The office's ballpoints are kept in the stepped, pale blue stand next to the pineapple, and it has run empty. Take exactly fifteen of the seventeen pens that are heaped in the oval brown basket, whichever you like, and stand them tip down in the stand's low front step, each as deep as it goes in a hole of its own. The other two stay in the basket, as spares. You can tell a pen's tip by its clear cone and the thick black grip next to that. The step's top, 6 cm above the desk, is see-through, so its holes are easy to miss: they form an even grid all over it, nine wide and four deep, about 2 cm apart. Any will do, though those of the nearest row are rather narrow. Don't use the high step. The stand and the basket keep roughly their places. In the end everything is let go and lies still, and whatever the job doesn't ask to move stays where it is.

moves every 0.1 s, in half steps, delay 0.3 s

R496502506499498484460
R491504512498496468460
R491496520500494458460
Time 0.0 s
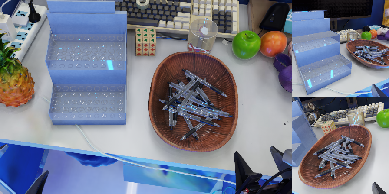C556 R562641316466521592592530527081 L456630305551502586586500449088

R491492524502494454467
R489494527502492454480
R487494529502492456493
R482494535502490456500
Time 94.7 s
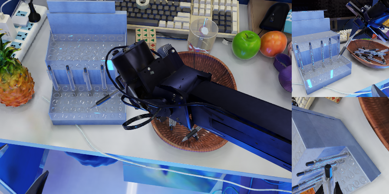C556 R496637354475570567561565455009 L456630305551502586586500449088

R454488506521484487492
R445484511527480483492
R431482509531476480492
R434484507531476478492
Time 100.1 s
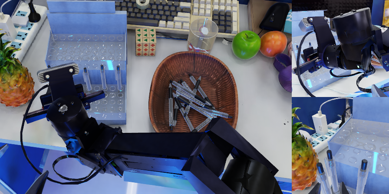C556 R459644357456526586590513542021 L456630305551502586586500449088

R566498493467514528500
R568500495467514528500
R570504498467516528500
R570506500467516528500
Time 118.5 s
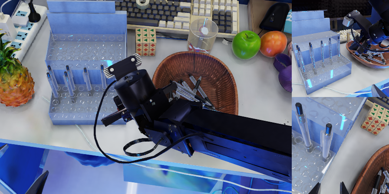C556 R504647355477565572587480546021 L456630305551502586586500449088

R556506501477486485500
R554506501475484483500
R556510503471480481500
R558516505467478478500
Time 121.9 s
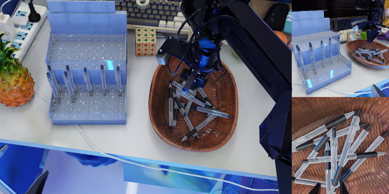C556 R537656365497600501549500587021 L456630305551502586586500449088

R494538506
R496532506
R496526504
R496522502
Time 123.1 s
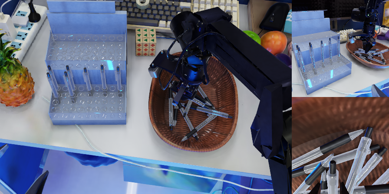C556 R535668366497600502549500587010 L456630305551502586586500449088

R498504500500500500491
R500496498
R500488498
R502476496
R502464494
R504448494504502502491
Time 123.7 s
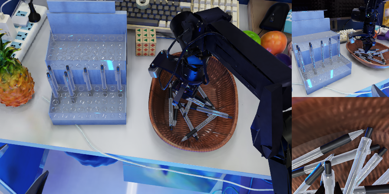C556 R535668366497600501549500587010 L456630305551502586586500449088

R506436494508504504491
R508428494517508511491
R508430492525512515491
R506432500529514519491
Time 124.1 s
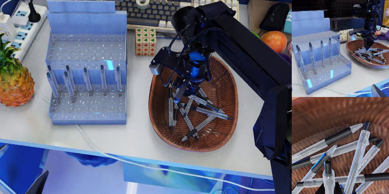C556 R535661365497600503550499587010 L456630305551502586586500449088

R504432506531514522491
R500456508521510513491
R498478508512504507491
R498498504
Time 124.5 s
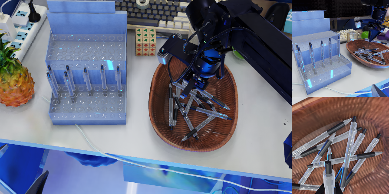C556 R537649363487597519556491582010 L456630305551502586586500449088

hold
R498492504
R498492504
R500494502
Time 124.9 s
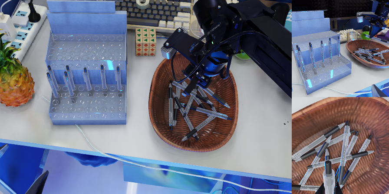C556 R537647364486596523558489581010 L456630305551502586586500449088

R500496502
hold
hold
hold
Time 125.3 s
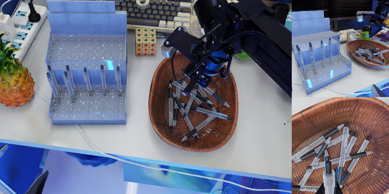C556 R537646364485596524558489581010 L456630305551502586586500449088

R484488499512506509492
R466478498523514517491
R442464501529514521491
R430460502531514522492
R446470503523512517492
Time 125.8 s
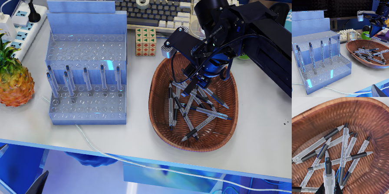C556 R533644363480592533562486577010 L456630305551502586586500449088

R446472503521512515492
R440472499521512515492
R430470496521512517492
R428470496523512519492
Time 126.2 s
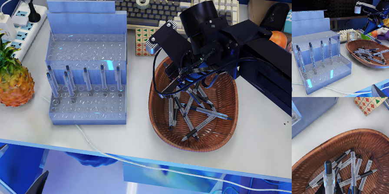C556 R523639362473585545568483571009 L456630305551502586586500449088

R430474498523514517492
R430474498523512517492
R430476500525514521492
R430478500527514525492
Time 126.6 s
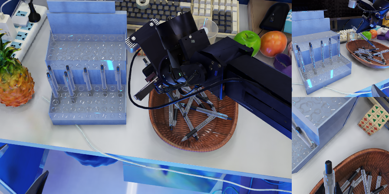C556 R509634359467575557574482565009 L456630305551502586586499449088

R448480501523512521492
R450480505525512523492
R444484507529514525492
R438488505531512530492
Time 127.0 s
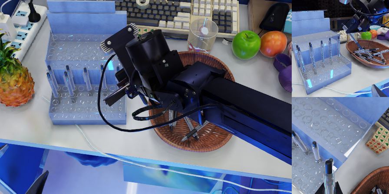C556 R495631357461562568579484559009 L456630305551502586586499449088

R444490505530512532492
R455486512532512534492
R461486512532512534492
R478486509523508523492
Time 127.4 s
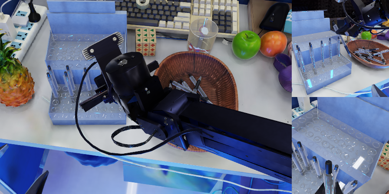C556 R483631357456540581585489552009 L456630305551502586586499449088

R484488509521506525492
R481488511523506527492
R484496507519506521492
R488494505513504515492
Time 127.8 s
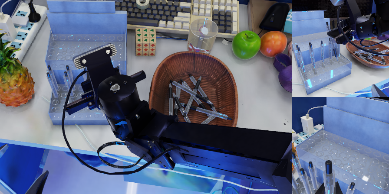C556 R479629358454522586587495548009 L456630305551502586586499449088

R490492507511504513492
R490498507509504510492
R488498507508504506492
R488496509506504504492
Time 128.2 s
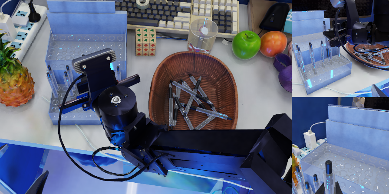C556 R476630359453510588588500547009 L456630305551502586586499449088

R492498508
R498500506
hold
R502496502
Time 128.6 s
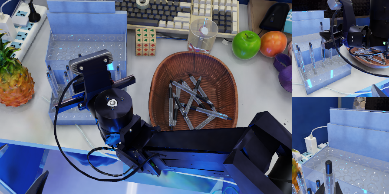C556 R473631360453507588588502547009 L456630305551502586586499449088

R502496502
R502496502
hold
hold
hold
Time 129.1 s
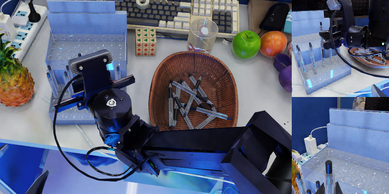C556 R473630360454506589589502546009 L456630305551502586586499449088

hold
R500504502
R500508502500500498492
R502516502
R502518502
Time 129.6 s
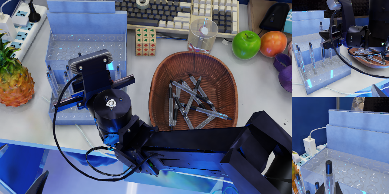C556 R473630360455506589589502545009 L456630305551502586586499449088

R502526502
R502530502
R504536502
R504540502
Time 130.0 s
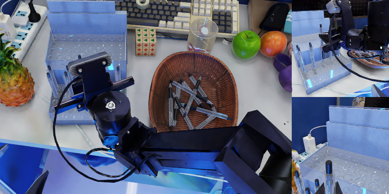C556 R473633361455506589589501545009 L456630305551502586586499449088

R502544502
R502544502
R502536500
R502528500
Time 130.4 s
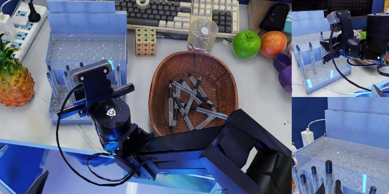C556 R473641361455506589589501545009 L456630305551502586586499449088

R502516500
R502510500
R502504502500500500514
R502506500498500498513
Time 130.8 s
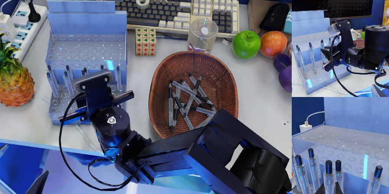C556 R473646361455506589589501545009 L456630305551502586586499449088

R502504500498500498509
hold
hold
hold
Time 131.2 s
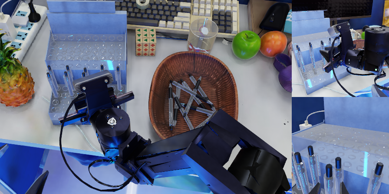C556 R473646361455506589589501545021 L456630305551502586586499449088

R508498492
R517494483
R521490481487500511500
R521488483477502521500
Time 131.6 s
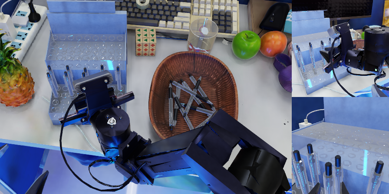C556 R474647361455507589589500545021 L456630305551502586586499449088

R525492485467504524500
R531502488463504524500
R539506490461506526500
R545508490461508526500
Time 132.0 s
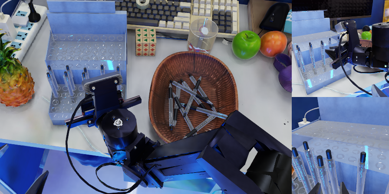C556 R479645357456514589590513543021 L456630305551502586586499449088

R552508493461510524500
R556508493461510524500
R560510495461512524500
R558512495461514524500
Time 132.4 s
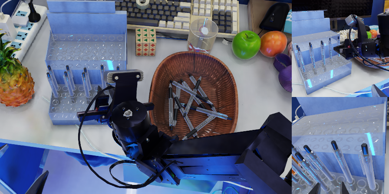C556 R487646356457528586588535532021 L456630305551502586586499449088

R560514497463514522500
R560514497463514522500
R560514497463516520500
R558514497461518520500
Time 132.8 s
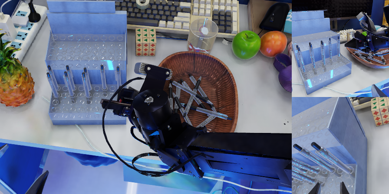C556 R501647356460543581583555511021 L456630305551502586586499449088

R558514497461520520500
R558512497463522520500
R556508499465522518500
R554510501465522518500
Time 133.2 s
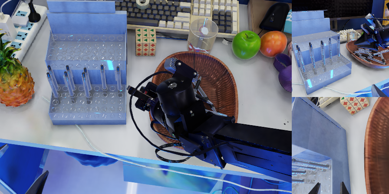C556 R512649356463555574576564490021 L456630305551502586586499449088

R548510498465524516500
R546508498465526516500
R542506498465526516500
R540508496467526514500
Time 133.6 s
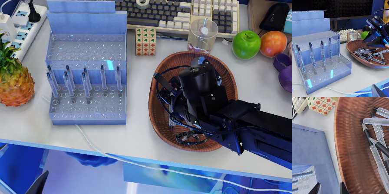C556 R522650356467567567565567465021 L456630305551502586586499449088

R538508496467528512500
R534510494465530512500
R532510496465532510500
R532512494465532510500
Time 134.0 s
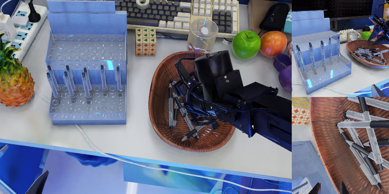C556 R530650356471576558550564442021 L456630305551502586586499449088

R530512494468532508500
R528512491468532508500
R526512491468534506500
R524510491468534504500
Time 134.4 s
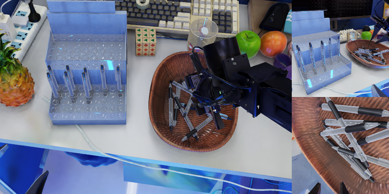C556 R536651357476585548533553422021 L456630305551502586586499449088

R524510491468536504500
R524510491468536502500
R521510489468538500500
R521510487470538500500
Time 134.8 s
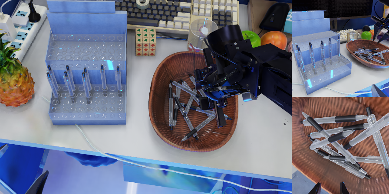C556 R541652357482591536513539409021 L456630305551502586586499449088

R521508487470538498500
R523508489470540496500
R523508489472540495500
R521508487472540493500
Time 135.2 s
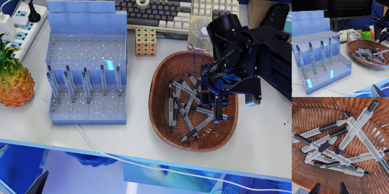C556 R543652356487596523491522403021 L456630305551502586586499449088

R521506487472540491500
R519506485473540489500
R521506485477532489500
R523506485482524491500
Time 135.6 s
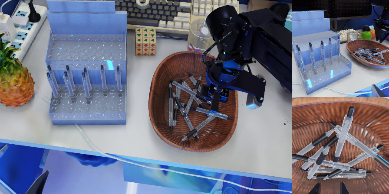C556 R546652356493599511467508406021 L456630305551502586586499449088

R519504487488514493500
R510504491492506496500
R508504490494504496500
R506504492496502496500
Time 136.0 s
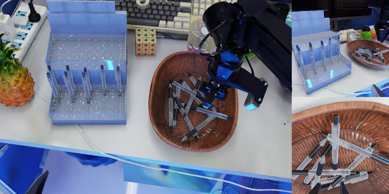C556 R548653356497600503454502411021 L456630305551502586586499449088

R506502492
R506504490
R504502492
R502502496
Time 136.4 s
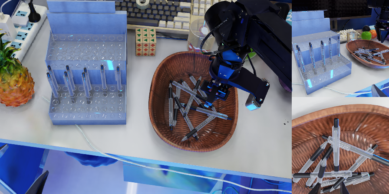C556 R549653356498600502452501412021 L456630305551502586586499449088

hold
hold
hold
hold
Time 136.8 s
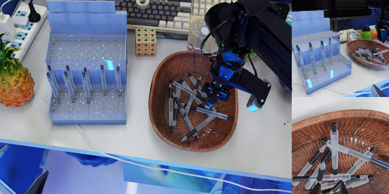C556 R549653355499600501452501412021 L456630305551502586586499449088

R508512494
R519524489
R520540491
R518548499
R510548504
R504540508
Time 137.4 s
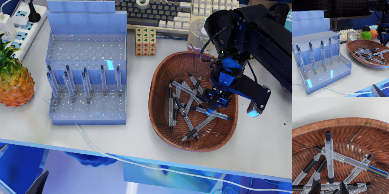C556 R552660352500600499451499413021 L456630305551502586586499449088

R500532508
R500528504
R502520502
R502516502
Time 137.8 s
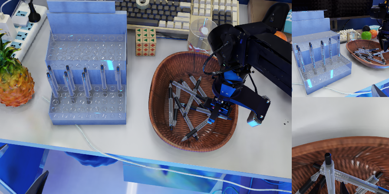C556 R553666352500600500451500413021 L456630305551502586586499449088

R502512502
R502510502
R502504500
R502500500
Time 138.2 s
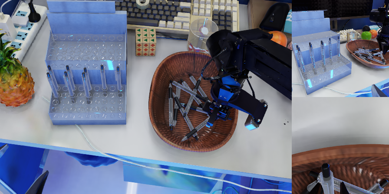C556 R553669353500600501451500413021 L456630305551502586586499449088

R502500500500498500479
R502500500500498500479
R502500502500498500492
R500500502500498500492
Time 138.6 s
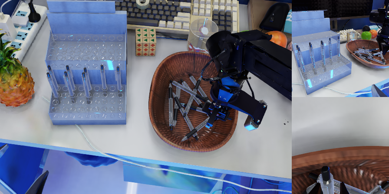C556 R553670353500600501452500413009 L456630305551502586586499449088

R500500502500500500492
R500492500
R500484500
R500472498
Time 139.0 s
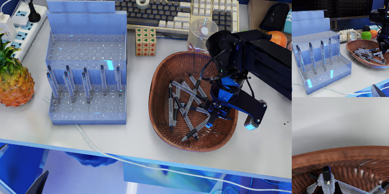C556 R553670353500600501452500412009 L456630305551502586586499449088

R500464498
R498448496502496502492
R498440496504492502492
R496434494510482504492
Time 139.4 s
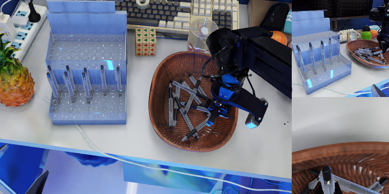C556 R553666353500600500452500412009 L456630305551502586586499449088

R494432494514472507492
R494432494516466507492
R494436494514464507492
R496460496508478504492
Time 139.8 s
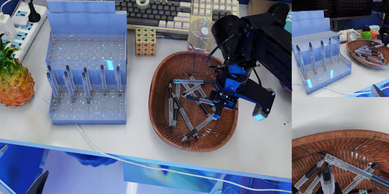C556 R553655352498600506461505408009 L456630305551502586586499449088

R496484498504490504492
R496496498
R496496500
R496494500
